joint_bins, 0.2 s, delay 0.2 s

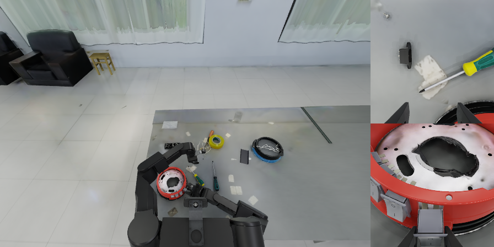R joints -19 28 60 -111 -30 4 38, 306 44 57, 34 77 -54, 92 -40 1, 24. L joints 68 -13 -73 67 68 -32 -81, 505 -9 136, 2 -20 -98, -99 -13 1, 43. Camera -91 21 1158, 69 3 -72, 2 -100 -2

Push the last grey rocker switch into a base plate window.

128 124 128 126 130 121 138 0 128 128 128 128 128 128 128 113
